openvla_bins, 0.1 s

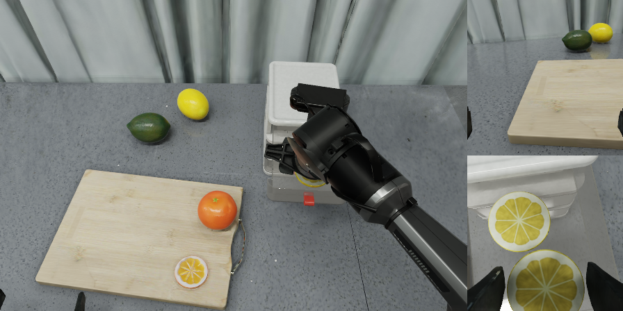R 130 15 635, 15 16 98, 97 14 -17, 57. L -280 211 568, -2 -69 72, 100 5 6, 106. Camera 653, 0 -62 -78

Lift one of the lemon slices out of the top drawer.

128 125 123 131 125 124 126 128 128 128 128 128 128 255
